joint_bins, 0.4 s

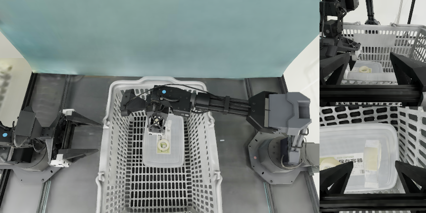R joints -14 27 -18 0 82 -7, 110 1 131, -1 -1 -100, 99 -12 0, 63. L joints 0 -54 68 -2 -14 0, 0 180 296, 1 -100 -1, -100 -1 3, 64. Camera -142 8 840, 40 -2 -92, 0 -100 2

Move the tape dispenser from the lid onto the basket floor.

128 129 133 128 122 128 253 128 128 128 128 128 128 255
